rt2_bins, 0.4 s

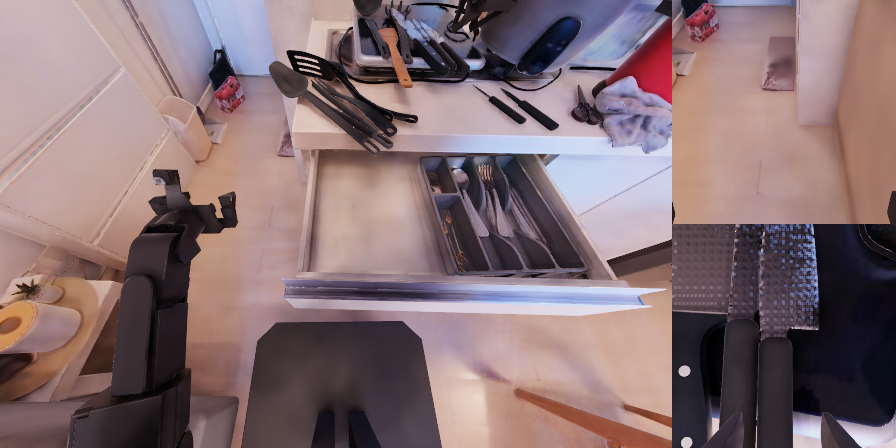R 786 -249 112, 51 8 -86, 17 -99 0, 36. L 513 300 -104, 93 2 -37, 1 -100 -1, 99. Base. Camera 217 25 282, 50 -2 -86, -1 -100 1

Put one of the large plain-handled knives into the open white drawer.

0 135 128 121 125 128 129 165 128 128 128 128 128 128 2 128 128 128
